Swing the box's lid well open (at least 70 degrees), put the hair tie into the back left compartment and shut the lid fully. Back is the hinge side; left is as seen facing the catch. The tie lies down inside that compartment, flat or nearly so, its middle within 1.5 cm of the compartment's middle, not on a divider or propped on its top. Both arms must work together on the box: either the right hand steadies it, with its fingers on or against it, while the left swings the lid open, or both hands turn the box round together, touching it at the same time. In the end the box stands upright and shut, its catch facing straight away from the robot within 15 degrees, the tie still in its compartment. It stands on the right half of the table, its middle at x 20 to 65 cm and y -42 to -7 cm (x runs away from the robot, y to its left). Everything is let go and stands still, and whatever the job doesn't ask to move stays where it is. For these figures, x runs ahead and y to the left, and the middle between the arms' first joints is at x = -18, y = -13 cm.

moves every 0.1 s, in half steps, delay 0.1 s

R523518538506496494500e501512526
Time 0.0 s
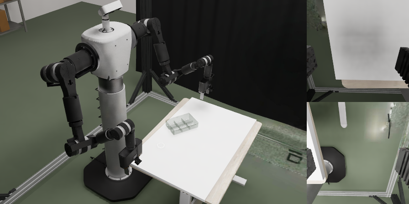C533 R474794538501600501444502417081e413776569 L591797715499600503443501418080e537777752

R574558643519488478500e497540592
R623572769537482458500e490560664
R576546695530488473500e490540618
R565516712537492473500e487528627
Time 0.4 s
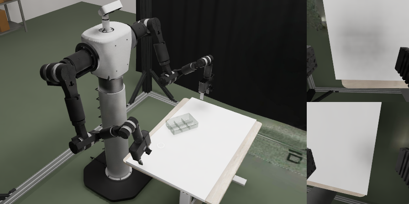C533 R491802570520597517454524414081e413782586 L591797715499600503443502418080e537777752

R590482767550496459500e482526659
R560470729545496470500e483514637
R516488595520500491500e490504560
R501502523506502498500
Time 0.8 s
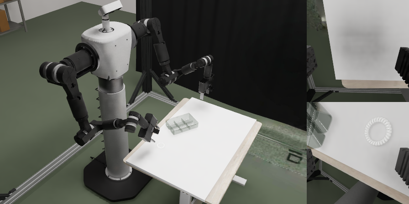C533 R505798612540581542467556424081e411786610 L591797715499600503443502418080e537777752

R497506502
R497506502
R497508502
R497508502
R498504501
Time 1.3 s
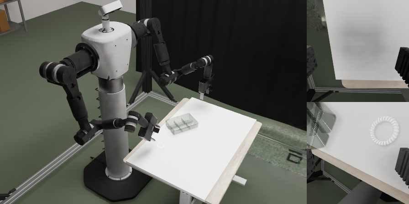C533 R505798613541581543467557425081e410786612 L591797715499600503443502418080e537777752

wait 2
R505506518504504499500e495500518
R519512567514514496500e479502565
R529516618524526493500e460498616
R534506651535534491500e450486654
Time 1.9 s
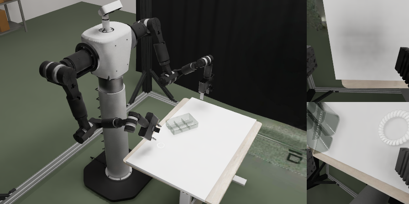C533 R508800620546577544462562432081e407786620 L591797715499600503443502418080e537777752

R533490646539538490500e449472660
R525480613534534494500e458464634
R516484571523524499500e474470587
R506492530512510499500e491486537
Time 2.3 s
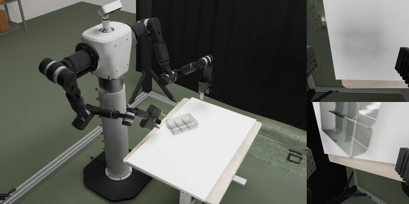C533 R515798645562563546452578459081e398782647 L591797715499600503443502418080e537777752

R500496507
hold
hold
hold
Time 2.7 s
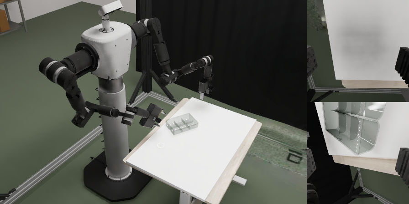C533 R516798647564562546450579463081e397781651 L591797715499600503444502417080e537777752

L502502503502498499500e499502503
L509510510504492492500e498506511
L521518520510486483500e494510523
L528526531516480477500e490514536
L537530540518478469500e487518545
L541530547519476461500e482522556
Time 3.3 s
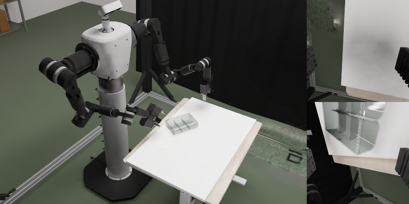C533 R516798647564562546450579463081e397781651 L597800719513599512456516412080e536779757

L541526547519476453500e479522565
L538520542516482448500e476522569
L535512534513488443500e474520576
L523506520508496444500e472516577
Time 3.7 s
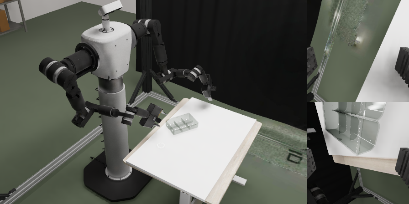C533 R516798647564562546450579463081e397781651 L607804728545585527483538409080e532783770

L511500505503504443500e470514578
L496494486498512443500e468510582
L474492469494520448500e469506579
L454492454488526453500e469502576
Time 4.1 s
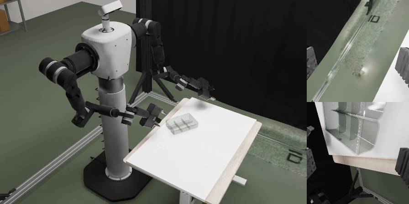C533 R516798647564562546450579463081e397781651 L610801726579557523498540409080e526786786

L436494444485532460500e470500573
L421498440483536468500e469496569
L408502439483538475500e472494562
L404504447484536484500e476492554
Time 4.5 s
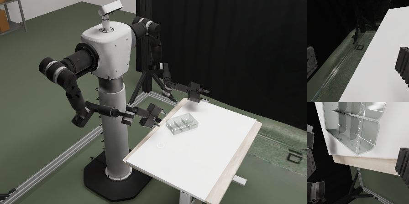C533 R516798647564562546450579463081e397781651 L596798713595532496486529405080e520786800

L404506454485532488500e479492548
L415506463488526493500e484494537
L434506474491522497500e487494528
L461504485494512499500e493496519
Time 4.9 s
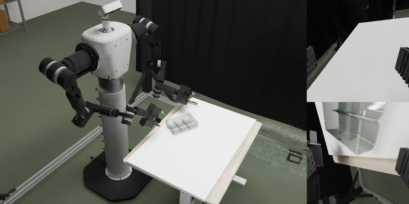C533 R516798647564562546450579463081e397781651 L578798703593522472468520408080e516785808

L484504498e497498507
hold
hold
hold
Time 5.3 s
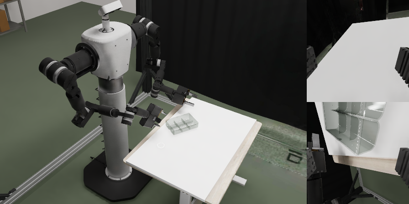C533 R516798647564562546450579463081e397781651 L574799702592522468464519409080e513785810

hold
L460508469493512500500e478506500
L361520405478536503500e425520495
L280524371468550510500e383526492
L301520398476542514500e396520493
L407510459491518508500e449508496
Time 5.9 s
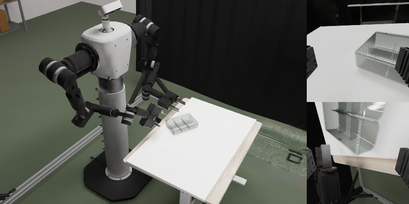C533 R516798647564562546450579463081e397781651 L544801683580517442441503420080e501787810

L479506495
hold
hold
hold
R504510502500500500460 L504508495502500503460
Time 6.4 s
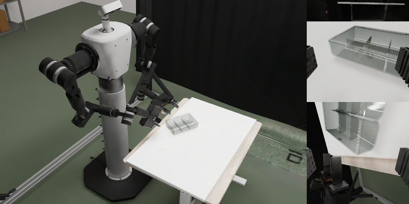C533 R516798647564562546450579463081e397781651 L536802680576518438437500423080e495788809

R508520504500500500460 L509518492506500506460
R507524507500500500460e485522452 L511520488506500506460e451504492
R507522507500500500460e482530437 L511520488504500507460e436506490
R506528501496496501466 L508524494504496509467
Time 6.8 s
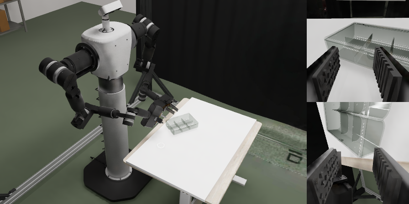C533 R518800649565560547451580465025e396782648 L539805677575522438436500423024e492789808

R508524504498498501485 L508522490506498508486
R509524506e491518451 L510520486507500507500
R509522506e488522436 L511520488506500508500e464504483
R506528501 L511518488504500507500e459504482
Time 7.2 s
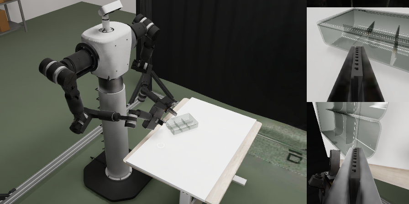C533 R520805650564561547451580465000e394786640 L541810675574530440437500422000e487790805

R508524504 L510522491506498508500
R511516505e499510455 L508514487
R511510505e501512444 L507506486
R508508502 L508504487e484502484
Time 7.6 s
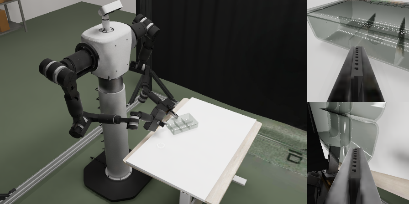C533 R522808651564561547451579464000e394788632 L542814673573535441437500422000e482791802

R509504503 L507502488e480502485
R509500503e508504468 L506500491
R508500504e505506461 L505500489
R504502499 L503490493
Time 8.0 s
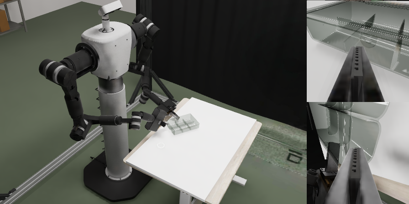C533 R524809652564561547451579464000e395789627 L544814671573534441437500422000e480791799

R503500501 L502482496
L501476497e483500492
R501500502e502504470 L501474497e478500493
Re502504463 L501484497
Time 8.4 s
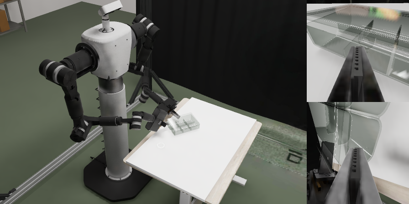C533 R524809652564561547451579464000e395789624 L545810669573534441437500422000e479791798

L501488497496500498500
L501482497497500495500
L501482497497500495500
Re503502472 L501490497
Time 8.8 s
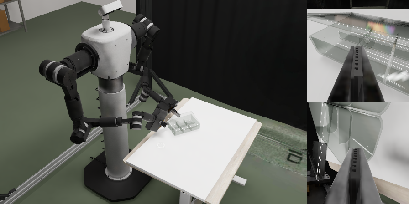C533 R524809652564561547451579463000e395789620 L545806669574531440437500422000e478791797

R500488500502500496500e496504469 L502482496497500495500e488500496
R498476497503500493500 L504468492493500490500e488500493
R496466498506500494500 L507464488491498490500
R494462499507500493500 L508464487492500491500
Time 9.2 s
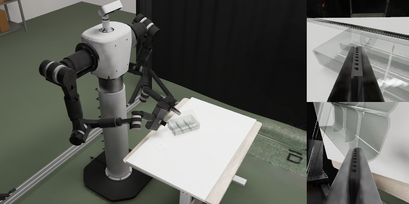C533 R525805652566558548454581465000e394790617 L545801668575525439437500422000e477791796

R496478498 L504480492497500495500
R499496498 L501494497
hold
hold
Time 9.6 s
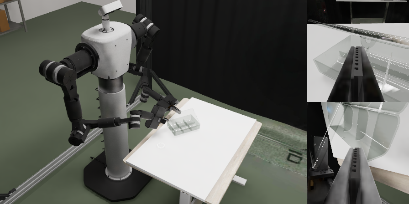C533 R524802652567555549456583467000e394790617 L546798667576522439437500422000e477792796

hold
R512502504502500499500 L498502504
R523504506504500495500 L497504509
R518502505504500495500 L497504507
R514506507504500495500 L498512504502500503500
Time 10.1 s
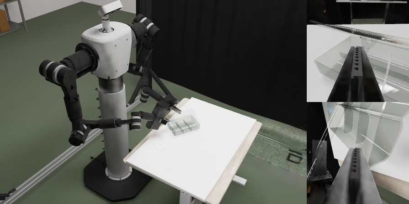C533 R526803652568554550457584468000e394790616 L546798667576521439437500422000e477792796

R518508509506500494500 L499520503504500507500
R518514509e507500488 L500520500504500507500
R516516509e511498488 L501516497504500507500
R511514505 L503508491504500507500
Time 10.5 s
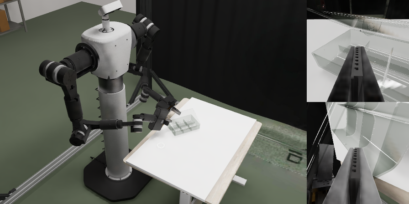C533 R530805653570550551460587470000e395790616 L545801667575526439437500422000e477792796

R505512504 L507502486
R502510503 L506496484
R501510502 L507494486e492502481
R501510502 L505490489e490502485
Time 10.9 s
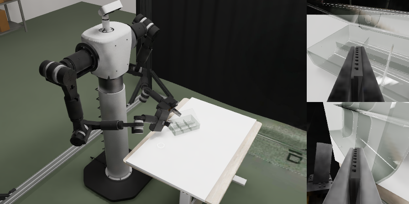C533 R531807654570550551460587470000e396790615 L546803665574529440437499422000e476792793

R500508500 L506486494499500498500
R498506501 L505480489494506492500
L508476487491512490500
L509478489492514491500
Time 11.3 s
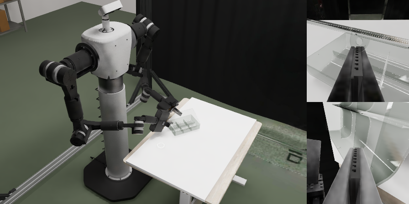C533 R531808654570550551460587470000e396790615 L547799663573525437435499424000e477792792

Re501500487 L509478489492514488500
Re500500486 L511478488493514490500
L512480485494514492500
L510478483493512493500
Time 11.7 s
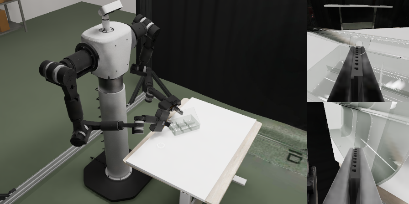C533 R531808655570550551461587470000e396790614 L548795660568516428427499431000e486792797

L512478485494512492500
L508486490497508495500
L509488489498508497500
L509484482498512497500
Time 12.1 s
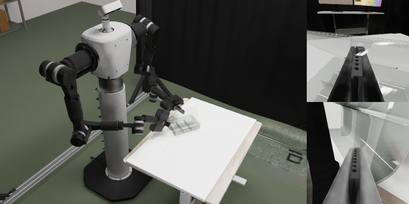C533 R531808655570550551461587470000e396790614 L550791657562510423422500437000e493791798

L512482478498514497500
L512482478496514498500
L508486487496508498500
L510490486499508498500
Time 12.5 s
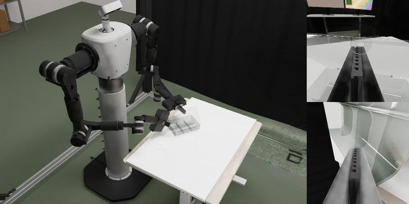C533 R531808655570550551461587470000e396790614 L552787652555508417417499445000e501791798

L509490477500512500500e555490496
L512484475501514497500e564488495
L510484476501514497500
L509490484500508500500
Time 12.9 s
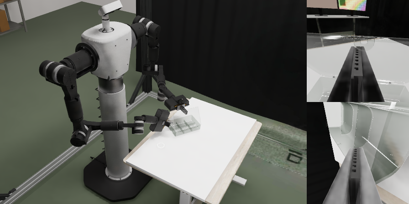C533 R531808655570550551461587470000e396790614 L554785648548507412412499452000e510789797

L509494484500508500500
L509494477500512500500
L514492474501512497500
L514492474501514497500
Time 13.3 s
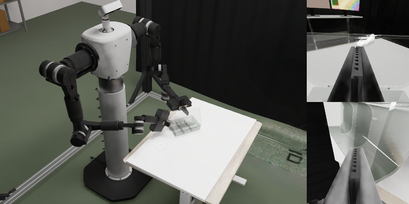C533 R531808655570550551461587470000e396790614 L555784644541507409409499459000e518787796

L509494484499508498500
L510496483499508498500
L510500476500514500500e539486490
L512504475503516501500e543484488
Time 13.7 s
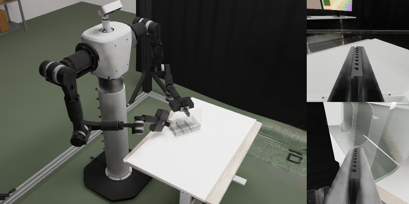C533 R531808655570550551461587470000e396790614 L556784640533507406405499467000e524786794

L514498481502512499500
L514498481
L513504477
L512502475
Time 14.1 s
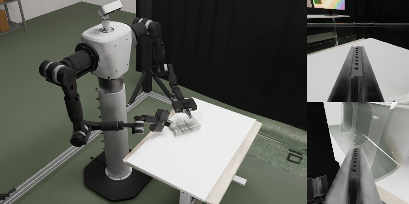C533 R531808655570550551461587470000e396790614 L559785635526508404403500474000e529784791

R499482498 L495486496
R496466498 L481470518
R487458492499500498514 L475468527499502498515
R474458486499500498508 L475468527501502497515
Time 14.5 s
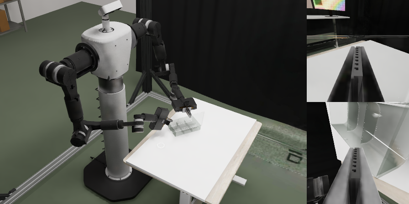C533 R530803655570549552460587471004e396790614 L557780635526507404403499474004e533782791

R466460482500500500523 L475468527502500499522e532478526
R463462481500500500521 L472468526500500500515
R479480487499500498509e485502478 L482482517
R494496494e494500484 L493496504
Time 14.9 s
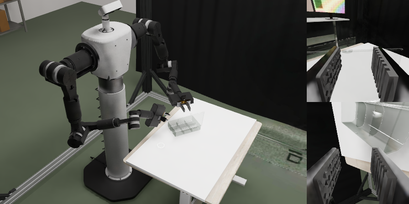C533 R524796651570549552461587470030e393790611 L553773640526507404404499474031e537779796

hold
hold
hold
R500504500498496504500e514498488
R500512493491482511500e546490450
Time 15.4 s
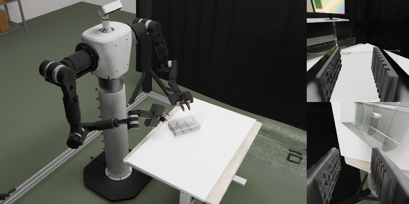C533 R523796651570550552461587469030e394790608 L552773640526506404404499474031e538779796

R499518477482470519500e581476409
R501514451475466524500e598460391
R499506438475472524500e592452397
R502498446481484515500e561462430
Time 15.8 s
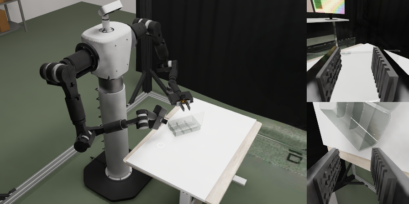C533 R521800646548566557456575451030e406785594 L552773640526507404404499474031e538779796

R504496473491494504500e525482469
R503496493
hold
hold
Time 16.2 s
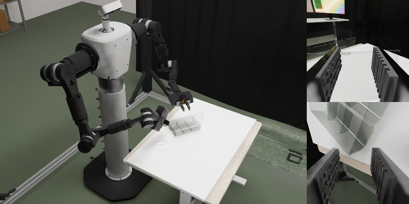C533 R522800641543572555455570444030e414781585 L552773640526507404404499474031e538779796

hold
R497508499494496506500e517490493
R491526494478488522500e555468478
R486538468457482536500e599436460
R485528428437482542500e622406452
R488506390429490541500e619392454
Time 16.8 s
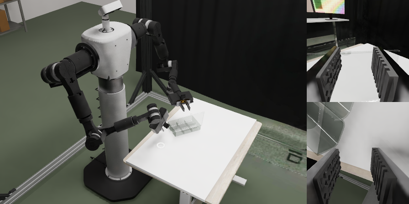C533 R517808635521590539448544426030e425773580 L552773640526507404404499474031e538779796

R496484375432498531500e600396462
R503474408453502517500e563428475
R506482462482500505500e528468491
R506494494
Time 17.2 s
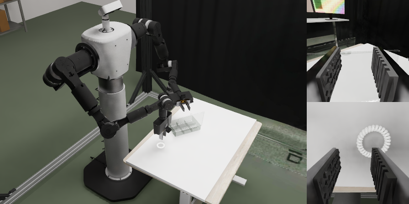C533 R515806615501600501444501417030e442756573 L552773640526507404404499474031e538779796

hold
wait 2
R499524498e495508503
R498570494e482522505
R494582494e478524507
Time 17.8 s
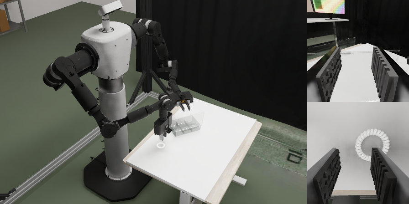C533 R516810614501600500445501417030e442756573 L552773640526507404404499474031e538779796

R492544498e489514505
R494512499
hold
hold
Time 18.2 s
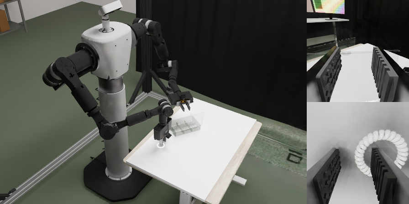C533 R516818615501600501445501417030e440759574 L552773640526507404404499474031e538779796

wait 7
R500506500
R500508500
R500506500
R500504500
R500502500500500500494
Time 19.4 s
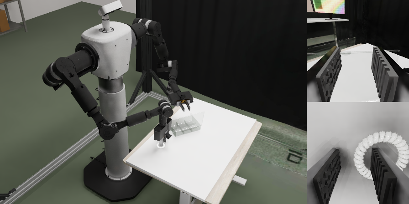C533 R516818615501600501445501417030e440759574 L552773640526507404404499474031e538779796

R500502500500500500494
R500504500500500500487
R500502500498500501487
R500500500498500501489
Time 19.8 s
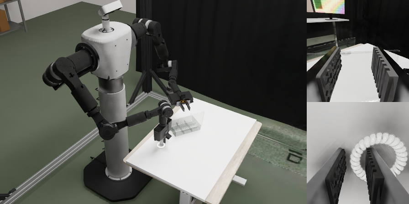C533 R516819614501600501445501417018e440759574 L552773640526507404404499474031e538779796

R499500503500500500491
R500500500500500500493
R500500500500500500493
R500500500500500500495
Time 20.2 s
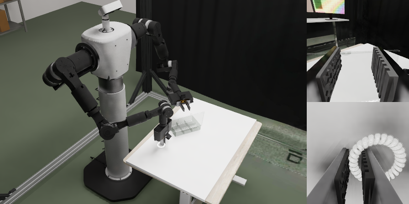C533 R516819614501600500445501417012e440759574 L552773640526507404404499474031e538779796

R500500500500500500495
R500500500500500500504
hold
hold
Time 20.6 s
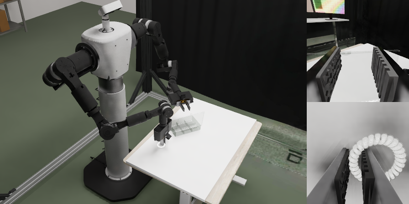C533 R516819614501600500445501417012e440759574 L552773640526507404404499474031e538779796

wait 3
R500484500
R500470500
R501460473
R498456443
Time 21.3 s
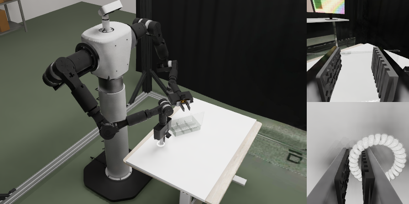C533 R515816614500600500445500416012e440758573 L552773640526507404404499474031e538779796

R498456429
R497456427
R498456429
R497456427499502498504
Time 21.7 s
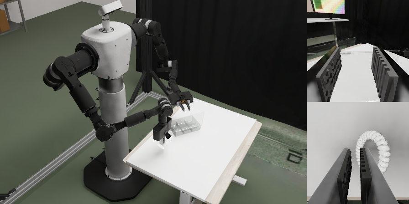C533 R514807601500600500445500416008e439754565 L552773640526507404404499474031e538779796

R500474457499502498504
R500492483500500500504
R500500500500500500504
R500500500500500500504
